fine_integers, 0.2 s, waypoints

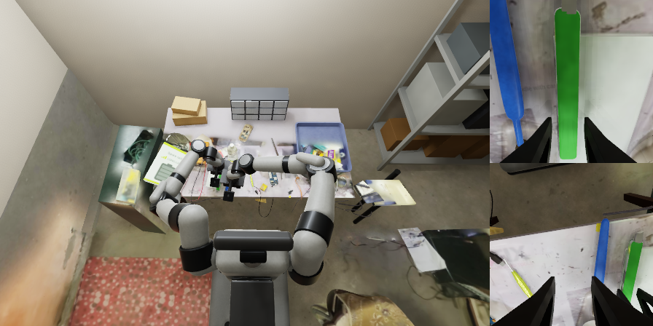R 350 78 84, 0 1 -100, 17 99 1, 30. L 438 149 23, 0 0 -100, 13 99 0, 27. Camera -122 11 1205, 46 1 -89, 1 -100 -1
34968,7849,8390,-2657,-31267,-144,3046,43827,14938,2263,-2122,-31336,-23,2703

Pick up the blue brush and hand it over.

34984,7852,8394,-2645,-31263,-147,3180,43821,14935,2259,-2124,-31335,-24,2860
